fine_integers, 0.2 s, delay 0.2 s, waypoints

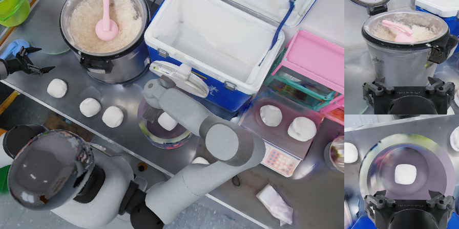R 358 -68 203, 10 -2 -99, 14 99 -1, 101. L 302 460 288, 75 -31 -58, -38 -92 1, 102. Camera 76 -245 1397, 23 12 -97, 48 -88 0
35799,-6831,20346,2050,30296,-188,10098,30202,45957,28788,25898,-5081,13369,10180

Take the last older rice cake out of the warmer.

35820,-6838,20331,2019,30243,-362,10180,30201,45957,28788,25898,-5081,13369,10180
